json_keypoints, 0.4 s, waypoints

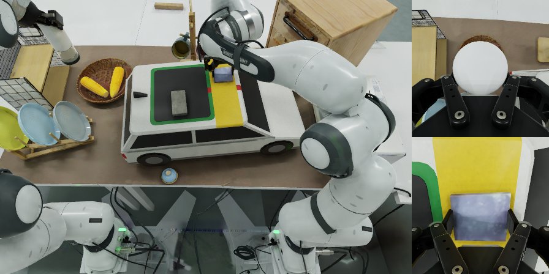R 544 -89 247, 1 -1 -100, 12 -99 1, 71. L 557 472 450, 57 3 -82, 5 -100 0, 62. Camera -130 -46 979, 48 2 -88, 1 -100 -2
{"right": {"points": [542.8, -87.2, 366.5, 538.2, -43.7, 245.9, 548.9, -134.0, 247.2]}, "left": {"points": [489.0, 467.8, 548.3, 559.4, 430.6, 449.5, 555.2, 512.5, 449.8]}}

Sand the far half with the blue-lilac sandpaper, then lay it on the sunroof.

{"right": {"points": [589.4, -78.9, 366.5, 586.1, -53.9, 246.5, 591.7, -104.2, 246.5]}, "left": {"points": [489.0, 467.9, 548.2, 558.3, 450.8, 449.5, 556.2, 492.5, 449.7]}}
